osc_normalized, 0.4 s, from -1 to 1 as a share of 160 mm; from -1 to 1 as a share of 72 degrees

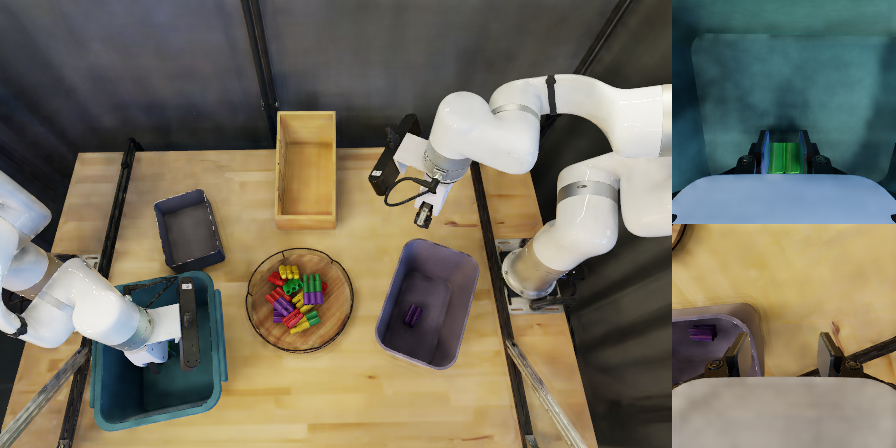R 83 -283 192, -3 1 -100, 87 -49 -3, 59. L -143 285 30, 0 0 -100, -98 -17 0, 29. Camera -320 -88 991, 43 0 -90, -4 -100 -1

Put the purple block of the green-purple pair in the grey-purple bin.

[-0.309, 0.596, -0.063, -0.033, 0.097, -0.255, -0.34, 0.000, -0.002, 0.033, -0.005, 0.000, 0.001, -0.01]
